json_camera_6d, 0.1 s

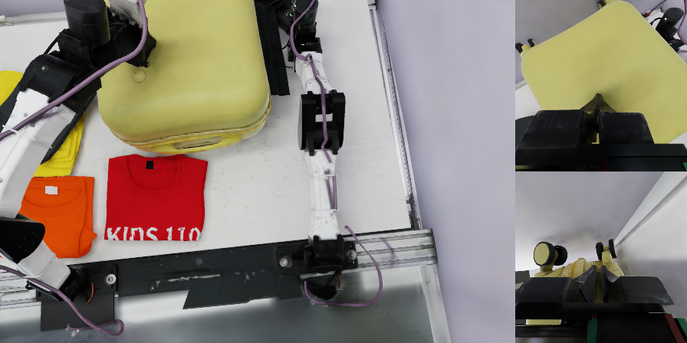R -20 -466 931, -67 -69 29, 3 36 93, 9. L -222 -277 699, 35 -65 67, 91 40 -8, 0. Camera 885, 0 -20 -98
{"right": {"position": [-0.020, -0.466, 0.931], "rotation": [0.743, -0.633, 0.216, 0.034, 0.358, 0.933], "gripper": 0.009}, "left": {"position": [-0.222, -0.277, 0.699], "rotation": [0.216, -0.643, -0.735, 0.913, 0.400, -0.082], "gripper": 0.000}}

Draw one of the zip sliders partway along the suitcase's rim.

{"right": {"position": [-0.029, -0.483, 0.896], "rotation": [0.738, -0.654, 0.163, 0.016, 0.259, 0.966], "gripper": 0.008}, "left": {"position": [-0.227, -0.263, 0.725], "rotation": [0.247, -0.704, -0.666, 0.915, 0.396, -0.079], "gripper": 0.000}}
